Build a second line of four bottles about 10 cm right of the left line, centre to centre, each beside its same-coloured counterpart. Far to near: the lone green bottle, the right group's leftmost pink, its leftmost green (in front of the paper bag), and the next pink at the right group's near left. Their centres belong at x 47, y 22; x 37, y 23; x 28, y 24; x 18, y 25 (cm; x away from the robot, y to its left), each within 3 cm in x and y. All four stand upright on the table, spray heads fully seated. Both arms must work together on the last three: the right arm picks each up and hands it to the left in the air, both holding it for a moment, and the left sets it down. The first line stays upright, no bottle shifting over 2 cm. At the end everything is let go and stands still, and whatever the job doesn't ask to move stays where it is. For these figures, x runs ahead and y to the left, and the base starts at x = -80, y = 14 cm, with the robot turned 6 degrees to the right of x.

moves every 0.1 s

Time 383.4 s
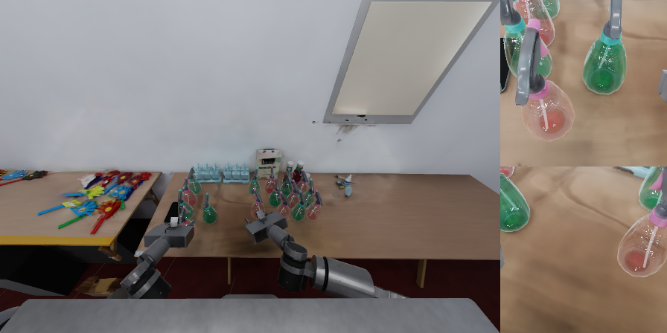C541 R510663353462558572588500547078e595629270 L433661346500557582600500500078e396640236 E500541

B520494501
B519494501
B519494501
B519493502
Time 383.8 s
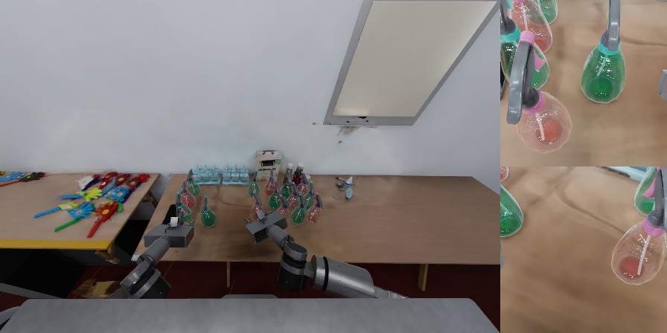C542 R503665349462558572589500546078e588631266 L426663343501557582600500499078e389642233 E500541

B520493502
B520493501
B520494501
B520494501
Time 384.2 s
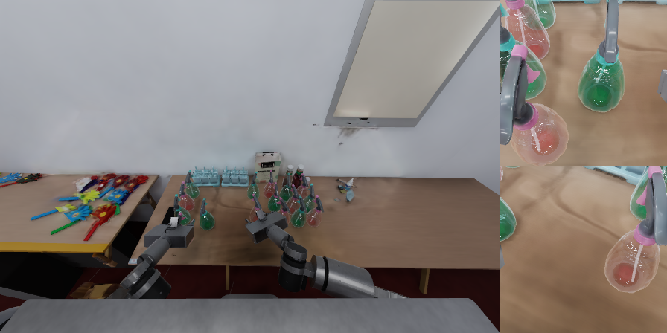C541 R504661352463558573589500545078e588627268 L427659346502557582600500498078e389638236 E500541

B520494501
B520494501
B520493501
B520493501
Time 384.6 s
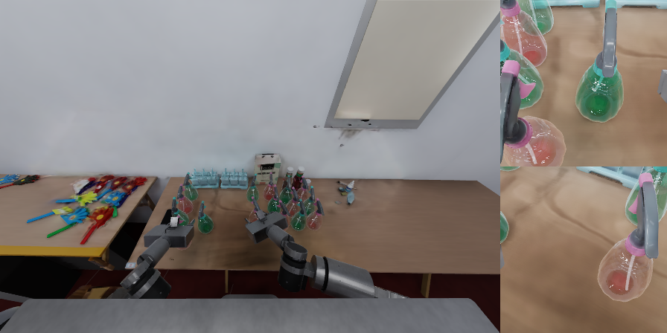C541 R507665350463558573589500546078e592631266 L430663343501557582600500499078e393642233 E500541

B520493501
B520494501
B520494502
B520494502
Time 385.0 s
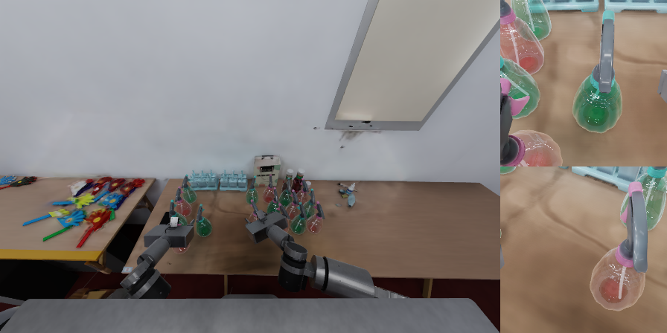C541 R505665349462558572589500546078e590631266 L429663342501557582600500499078e392642232 E500541

B520494501
B520493501
B520493501
B520493501
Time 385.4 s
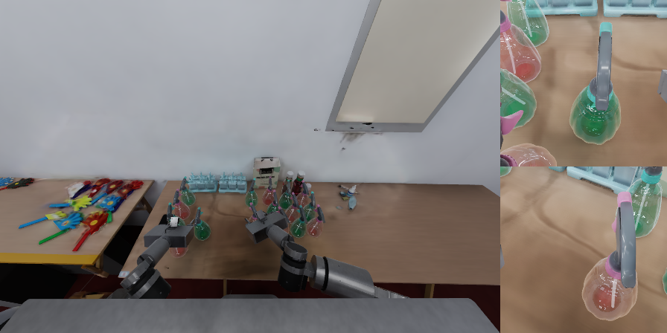C542 R504664348463558573589500546078e589629265 L427662342501557582600500499078e390640232 E500541

B520494501
B520494501
B520494501
B520494501
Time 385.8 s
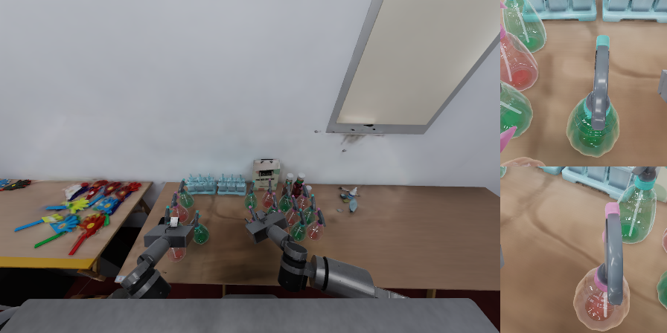C541 R504663356462558572589500547078e589629273 L427661348500557582600500500078e390640238 E500541

B519493501
B519493501
B519493501
B520494502
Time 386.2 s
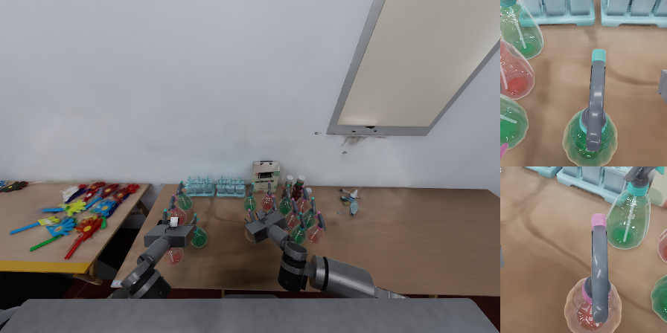C541 R504662350462558572588500547078e589628268 L427660343500557582600500500078e390639233 E500541

B520494501
B520494501
B515495501
B510496501
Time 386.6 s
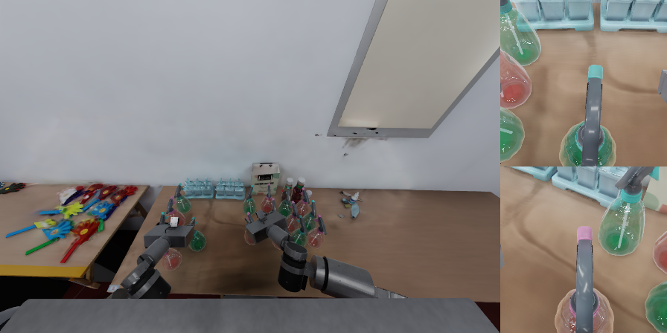C541 R504664350462558572589500546078e589630267 L428662343500557582600500499078e391641233 E500541

B506498501
hold
hold
hold
hold
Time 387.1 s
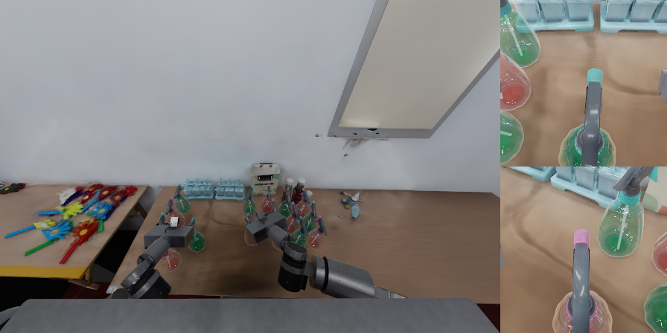C541 R506662351463558573589500546078e590628267 L429660344501557582600500498078e391639235 E500541

L500506501500501500474
L501512502500502500474
L501514502500502500492
L501513502500502500500
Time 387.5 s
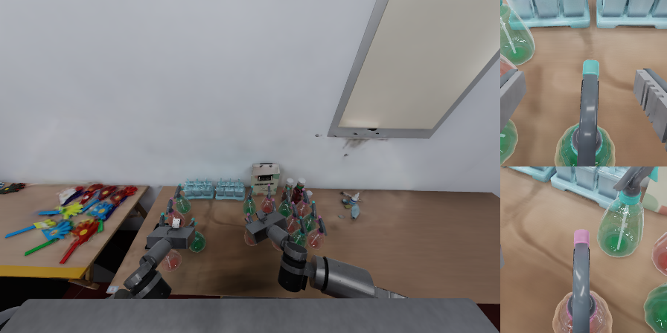C541 R506662351463558573589500546078e590628267 L430664345503557582600500496053e389639234 E500541

L501512502500502500500
L501511502501502500500
L501510501
L501506500
